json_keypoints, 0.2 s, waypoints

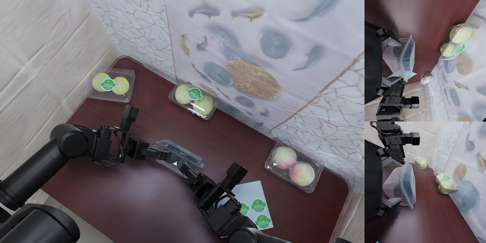R 326 122 89, 36 77 -52, 14 -60 -78, 87. L 321 213 93, 44 -72 -53, -10 -63 77, 86. Camera 178 53 980, 28 18 -94, 53 -85 0
{"right": {"points": [282.4, 29.5, 151.8, 318.4, 154.0, 130.6, 333.7, 89.7, 46.9]}, "left": {"points": [268.8, 300.0, 157.3, 316.0, 179.7, 134.3, 326.1, 246.4, 52.1]}}

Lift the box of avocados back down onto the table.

{"right": {"points": [264.6, 33.5, 151.3, 298.1, 158.1, 130.7, 313.9, 97.3, 48.5]}, "left": {"points": [252.6, 292.8, 152.7, 298.6, 172.4, 131.0, 308.1, 235.2, 49.3]}}
